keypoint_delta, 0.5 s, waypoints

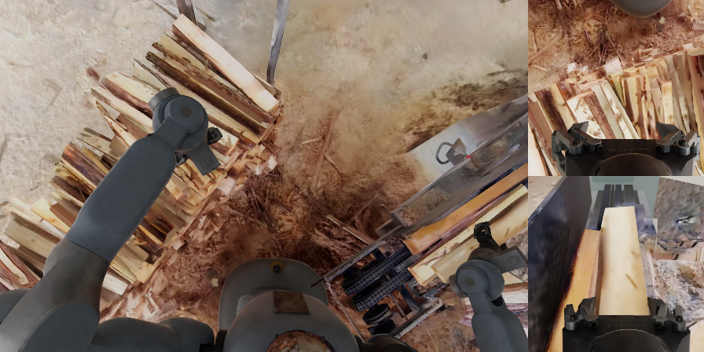R 700 970 50, 65 64 41, 53 1 -85, 71. L -173 807 256, -10 98 15, -82 0 -57, 94. Camera 1937, 0 97 23, 100 0 0

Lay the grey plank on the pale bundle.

R498554499522502465478500534 L500500500496500497504500503
